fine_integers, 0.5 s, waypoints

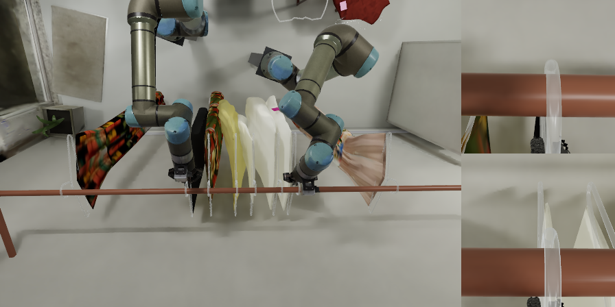R -381 -433 1040, -63 -22 -74, -34 94 1, 7. L -528 -32 1044, -83 -29 -47, -33 94 0, 7. Camera -7 -1 2011, -33 -14 -93, 34 -94 2
-38130,-43344,104026,4172,-23770,1524,711,-52813,-3222,104378,3531,-20374,2079,721

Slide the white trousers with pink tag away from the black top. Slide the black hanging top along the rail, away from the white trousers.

-33441,-56276,104495,4188,-23782,1545,38,-59442,15243,104839,3534,-20375,2040,38
